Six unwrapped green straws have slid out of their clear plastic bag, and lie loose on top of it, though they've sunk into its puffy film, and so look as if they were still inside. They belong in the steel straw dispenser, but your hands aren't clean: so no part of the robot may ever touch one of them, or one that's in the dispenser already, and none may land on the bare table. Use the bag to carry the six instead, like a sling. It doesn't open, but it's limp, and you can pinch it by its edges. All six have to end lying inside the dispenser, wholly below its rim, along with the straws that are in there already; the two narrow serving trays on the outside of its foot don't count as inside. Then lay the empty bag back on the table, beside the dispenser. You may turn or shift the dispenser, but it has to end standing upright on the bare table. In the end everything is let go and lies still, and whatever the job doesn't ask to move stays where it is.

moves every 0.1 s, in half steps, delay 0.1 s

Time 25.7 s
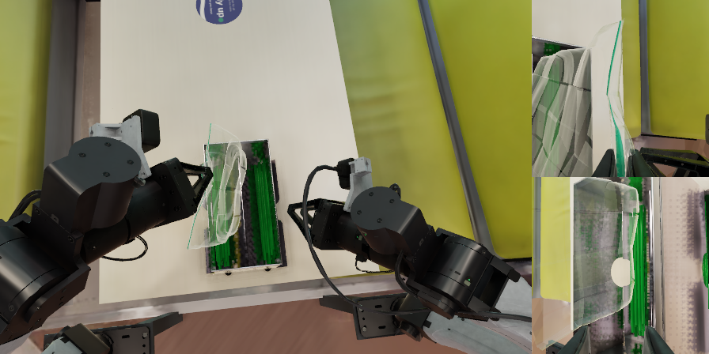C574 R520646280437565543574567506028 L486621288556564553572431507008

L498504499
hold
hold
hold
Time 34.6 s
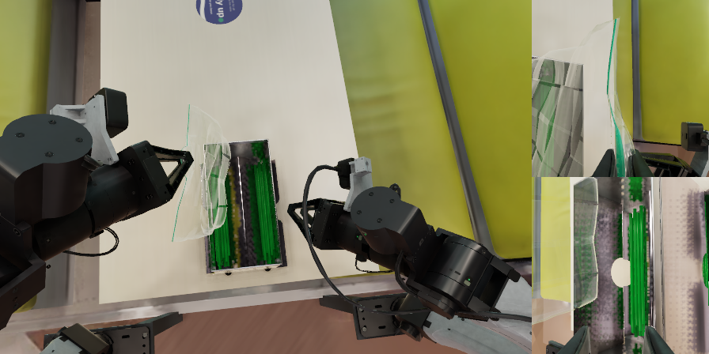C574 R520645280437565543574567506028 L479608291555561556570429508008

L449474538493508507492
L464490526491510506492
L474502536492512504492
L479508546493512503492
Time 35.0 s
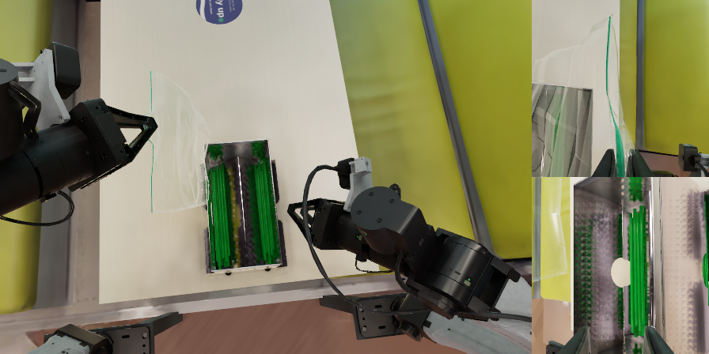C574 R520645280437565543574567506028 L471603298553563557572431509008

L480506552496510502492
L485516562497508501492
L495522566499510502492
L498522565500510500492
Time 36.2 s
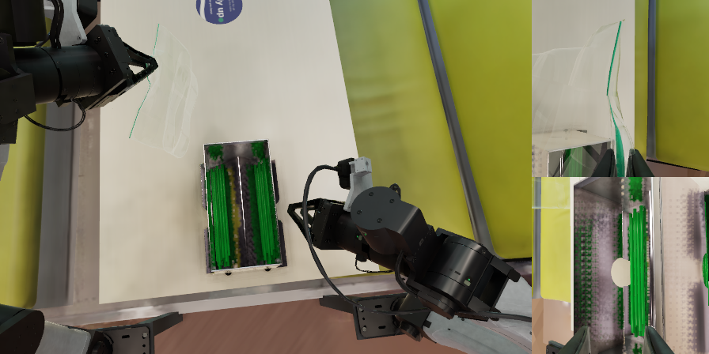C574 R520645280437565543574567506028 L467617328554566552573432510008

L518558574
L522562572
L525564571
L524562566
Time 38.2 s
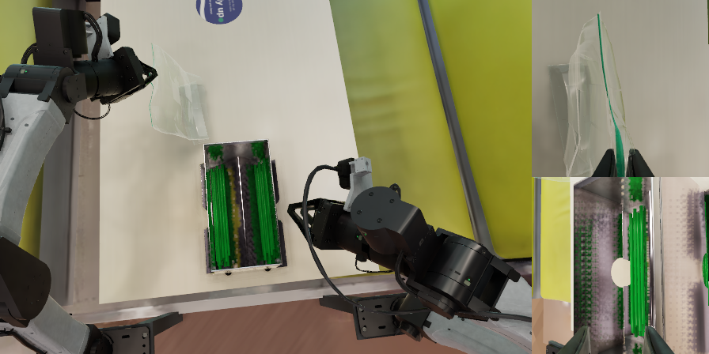C574 R520645280437565543574567506028 L452661347546573551581442510008

L446564505502504516492
L458556506501504513492
L452562507502502516492
L451572509502502516492
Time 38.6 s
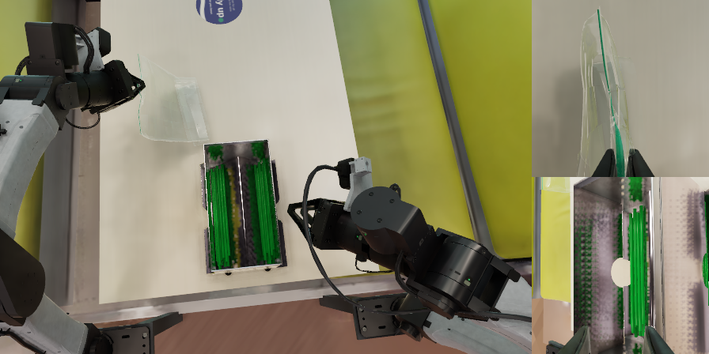C574 R520645280437565543574567506028 L446667347542575551584446510008

L461568505498504513492
L455574506498502513492
L451578506500502514492
L461568505499502512492
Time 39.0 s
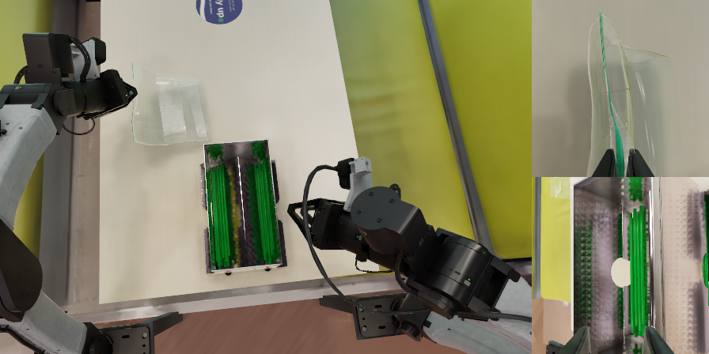C574 R520645280437565543574567506028 L440675347538577551587451510008

L453574505499502512492
L455574506499504512492
L459566504501504510492
L462566504499502509492
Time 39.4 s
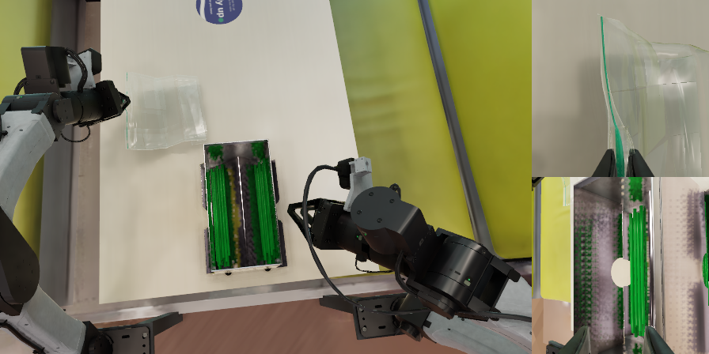C574 R520645280437565543574567506028 L434683346535579550589455510008

L466558504500502507492
L469554503499502504492
L472552503
L476548501
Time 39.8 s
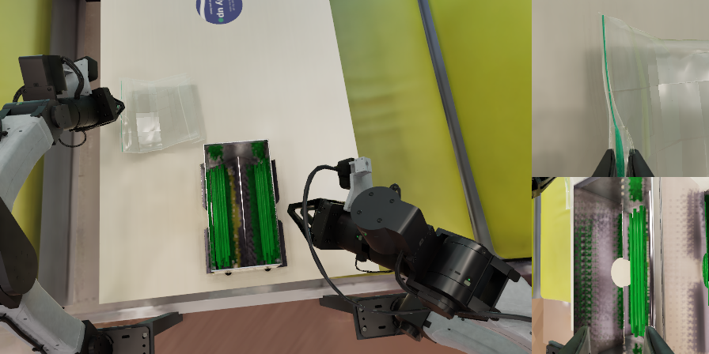C574 R520645280437565543574567506028 L429689346532580551590457510008

L481544500498504503492
L487540498
L487538498
L485540497
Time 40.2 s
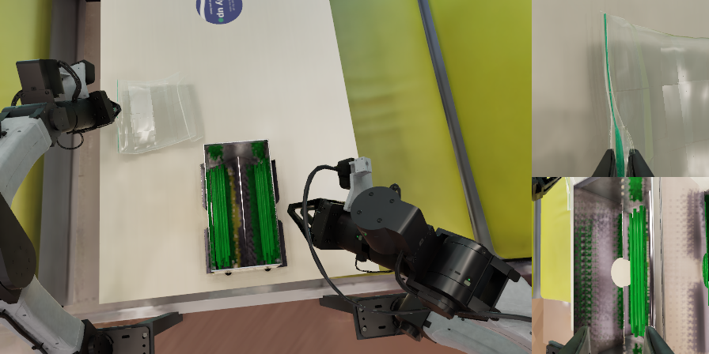C574 R520645280437565543574567506028 L427692347531580551591459509008

L485542497
L489538495
L493534496
L498528496
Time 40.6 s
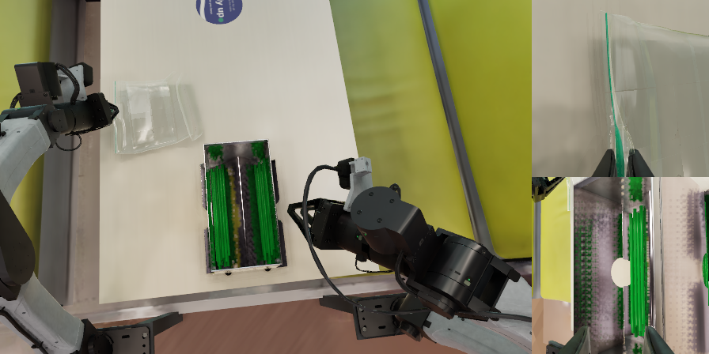C574 R520645280437565543574567506028 L425694346531580551591459509008

L499526497
L499526497
L498526496
L499524494
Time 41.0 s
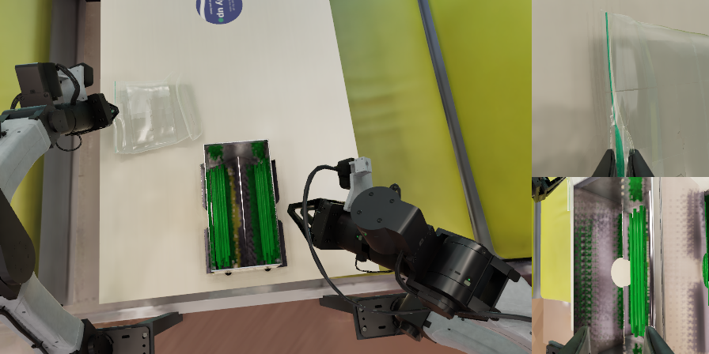C574 R520645280437565543574567506028 L425696346531580551591459509008

L499514497
hold
hold
hold
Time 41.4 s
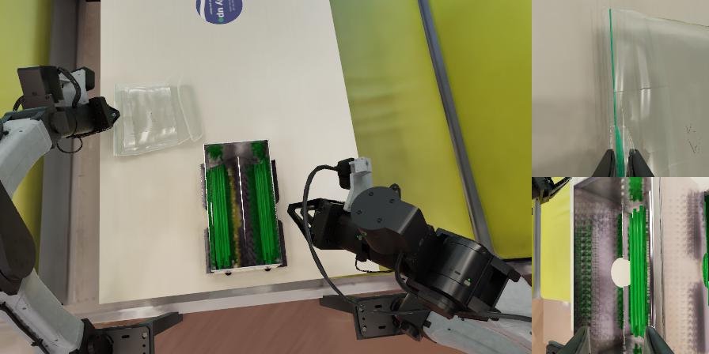C574 R520645280437565543574567506028 L424698346532581550591459509008

hold
hold
hold
L500500500500500500522
L500500500500500500522
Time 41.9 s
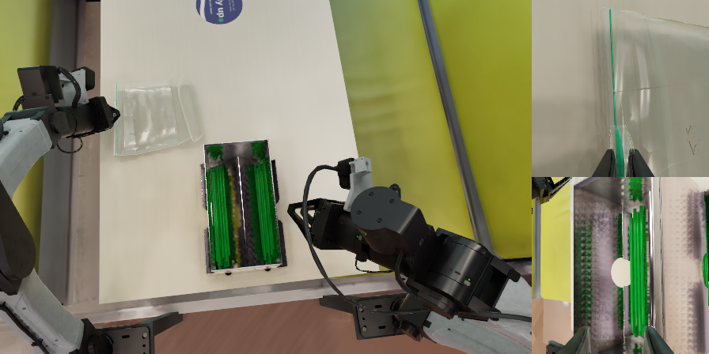C574 R520645280437565543574567506028 L425698346532581550591459508010

L500500500500500500517
hold
hold
hold
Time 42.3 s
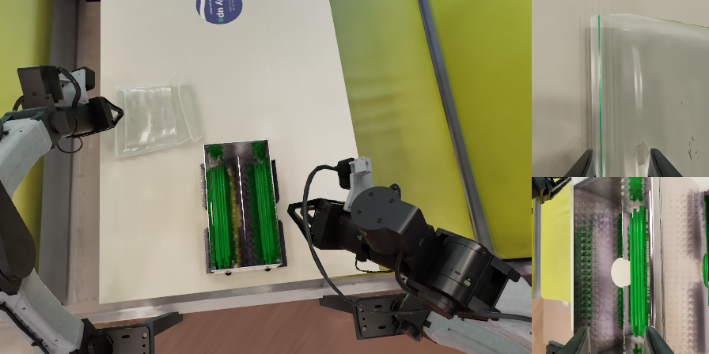C574 R520645280437565543574567506028 L425698346532581550591459508028

L499486497
L498472496
L495440489
L489408483
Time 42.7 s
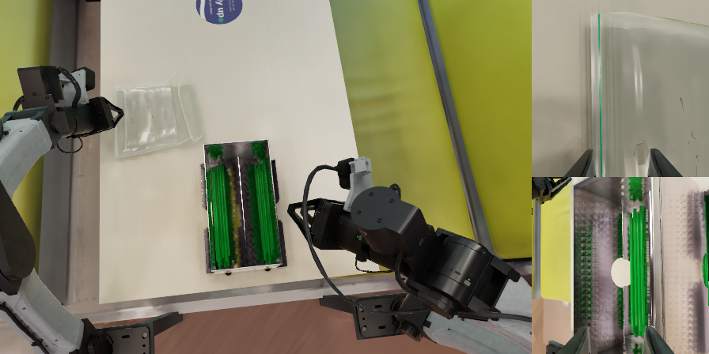C574 R520645280437565543574567506028 L425698345532581549591459509028

L483370482504498501508
L480340480509500501508
L482338476509500501507
L486354467
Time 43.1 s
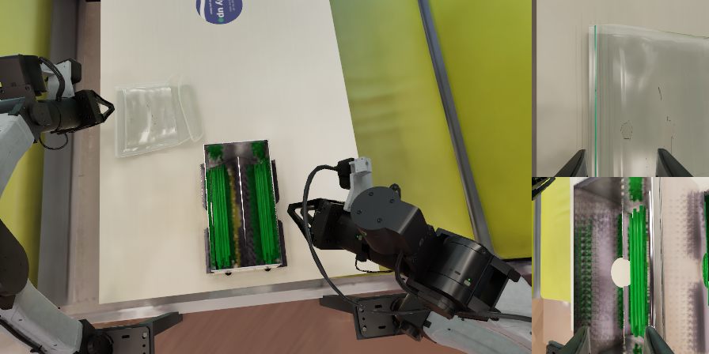C574 R520645280437565543574567506028 L422684344532581550591459509036

L491392463
L495420463
L498446470
L502458479
